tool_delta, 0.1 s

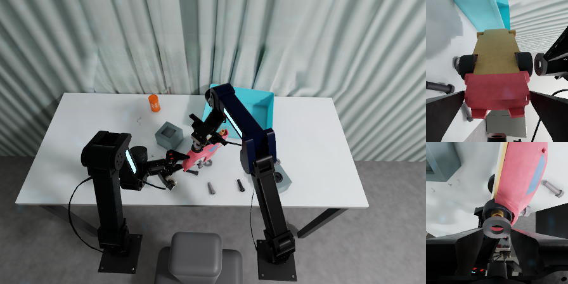R -35 807 513, -47 83 -29, 77 23 -60, 37. L -94 880 472, 92 23 33, 27 -96 -7, 91. Camera 1003, 2 84 54, 100 -2 0

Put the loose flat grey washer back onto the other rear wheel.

R498500500500498500463 L501496500501502499461
